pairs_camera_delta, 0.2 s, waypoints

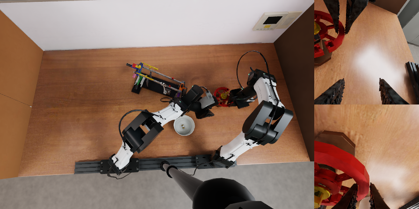R 399 0 904, -24 40 89, 29 90 -33, 12. L 284 36 860, 87 25 43, 8 78 -62, 40. Camera 949, 0 -31 -95

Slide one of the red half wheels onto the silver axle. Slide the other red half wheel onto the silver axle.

R: position x=-4 y=-4 z=+2 rotation rx=+1.1 ry=-0.6 rz=-0.7 grip=-12 | L: position x=+0 y=+0 z=+0 rotation rx=+0.0 ry=-0.1 rz=+0.0 grip=+1
